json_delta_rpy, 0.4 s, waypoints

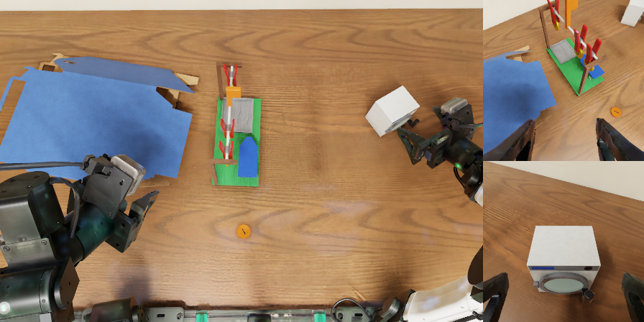R 404 -340 101, 78 48 -40, 52 -85 -1, 92. L 214 195 277, 66 -42 -62, -55 -83 -2, 50. Camera 53 36 883, 32 0 -95, 0 -100 0

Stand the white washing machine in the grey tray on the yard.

{"right": {"position": {"x": 21.6, "y": 12.8, "z": -20.6}, "rotation": {"roll": 0.2, "pitch": 0.1, "yaw": 0.0}, "grip": 1.00}, "left": {"position": {"x": -4.3, "y": -4.0, "z": -6.7}, "rotation": {"roll": -0.9, "pitch": 0.8, "yaw": -1.0}}}
